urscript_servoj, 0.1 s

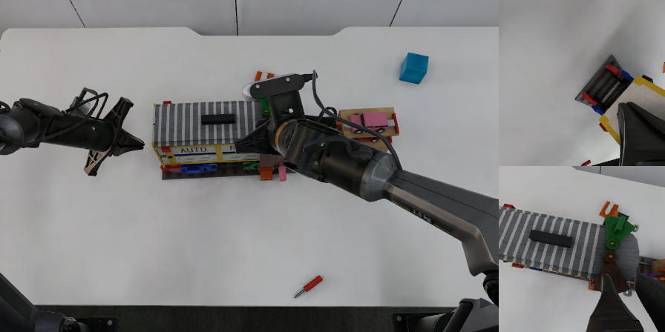R joints 49 99 -69 -36 40 57, 342 -43 217, 56 14 -82, 25 -97 1, 30. L joints 8 113 -60 -53 45 2, 376 235 99, 21 -53 -82, 67 -53 52, 0. Camera 11 5 845, 38 0 -92, -2 -100 -1
servoj([0.8476, 1.7243, -1.2112, -0.6242, 0.6983, 0.9865]) # right
rq_move(179) # right
servoj([0.1422, 1.9758, -1.0419, -0.9320, 0.7799, 0.0399]) # left
rq_move(255) # left

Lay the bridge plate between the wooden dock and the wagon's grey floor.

servoj([0.6966, 1.8029, -1.4490, -0.4184, 0.7830, 0.5948]) # right
rq_move(136) # right
servoj([0.0963, 2.0270, -1.0605, -0.9858, 0.7818, 0.0448]) # left
